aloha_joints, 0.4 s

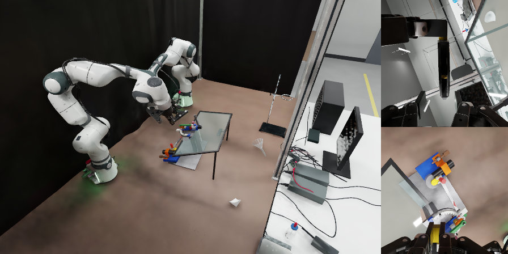R joints 14 -29 18 -140 32 119 129, 332 -214 359, -1 38 -92, -91 37 17, 12. L joints -55 24 -33 -107 106 94 -15, 332 -117 394, 99 -13 -5, 0 38 -93, 46. Camera 954 -1103 1122, -39 70 -60, 88 48 0
[-0.951, 0.414, -0.584, -1.874, 1.849, 1.644, -0.257, 0.52, 0.252, -0.508, 0.316, -2.439, 0.565, 2.079, 2.245, 0.13]

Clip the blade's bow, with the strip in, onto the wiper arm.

[-0.944, 0.448, -0.574, -1.834, 1.866, 1.669, -0.248, 0.52, 0.252, -0.508, 0.316, -2.439, 0.565, 2.079, 2.245, 0.00]
